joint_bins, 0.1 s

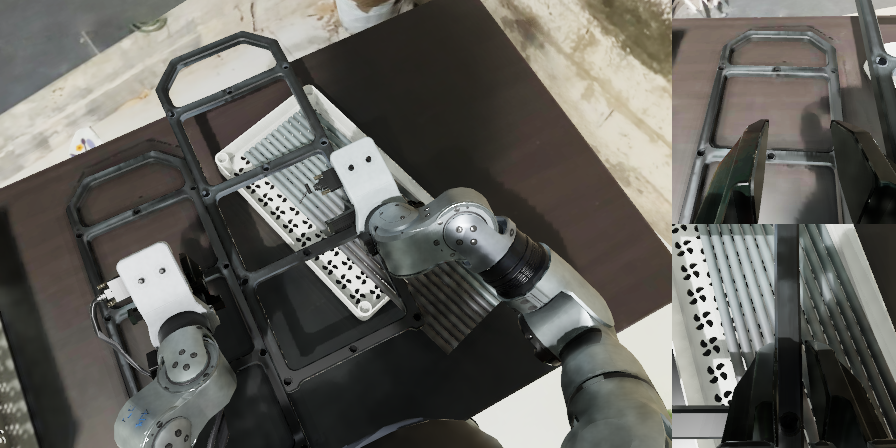R joints -48 -31 14 -5 94 62 -68, 345 -129 96, 62 -4 -79, -3 -100 3, 14. L joints -39 28 -16 -20 -68 54 60, 362 104 128, 84 0 -54, -1 -100 -2, 35. Camera 126 14 729, 31 -16 -94, -46 -89 0

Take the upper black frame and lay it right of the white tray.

133 118 123 125 128 132 138 0 143 136 133 116 130 123 123 111
